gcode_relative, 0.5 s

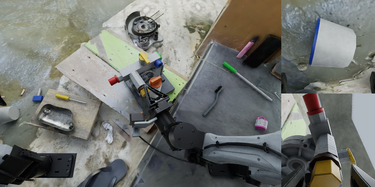R 227 -18 290, 86 51 -1, 11 -17 98, 55. L 223 674 118, -21 -4 -98, 51 -86 -7, 98. Camera 54 0 692, 39 0 -92, 0 -100 0

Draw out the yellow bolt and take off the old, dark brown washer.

T1 G91 G1 X0.0 Y0.3 Z-0.1 A51.5 B25.3 C11.7 S55.0
T2 G91 G1 X-4.1 Y17.9 Z-1.0 A-1.7 B-2.2 C34.1 S98.2
